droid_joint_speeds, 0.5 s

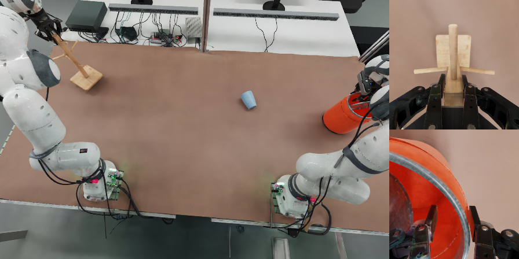R joints -29 16 -8 -113 10 133 -136, 521 -885 187, 13 2 -99, 99 7 13, 38. L joints 10 23 16 -75 -6 99 -36, 630 800 353, -1 0 -100, 88 -47 -1, 26. Camera -160 -3 1097, 40 3 -92, 8 -100 1

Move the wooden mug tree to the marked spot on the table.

[0.10, 0.20, -0.05, 0.36, -0.18, -0.43, 0.20, 0.37, 0.00, 0.00, 0.00, 0.00, 0.00, 0.00, 0.00, 1.00]
